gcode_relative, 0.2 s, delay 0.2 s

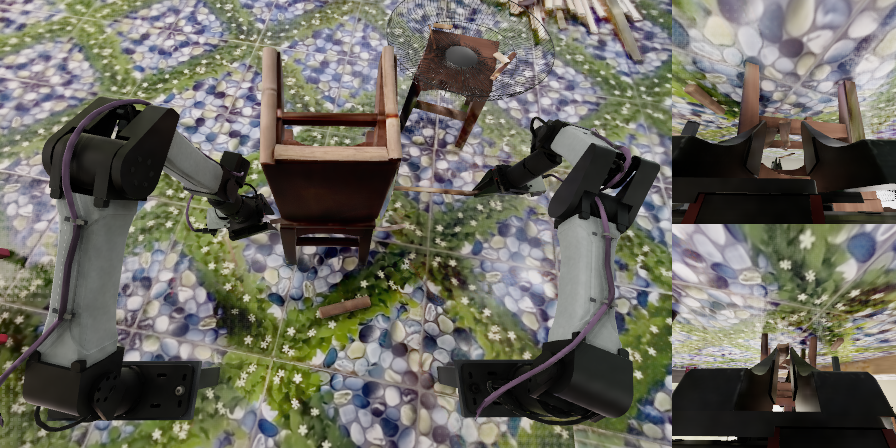R 471 -423 158, 1 30 -95, -100 -6 -3, 15. L 380 161 145, 4 -22 -97, 98 22 -1, 49. Camera 45 -2 899, 40 -2 -92, 0 -100 2

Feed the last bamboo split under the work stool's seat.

T1 G91 G1 X0.1 Y0.1 Z0.3 A0.1 B-0.1 C0.1 S0.2
T2 G91 G1 X0.0 Y0.0 Z0.0 A0.0 B0.0 C0.0 S48.0
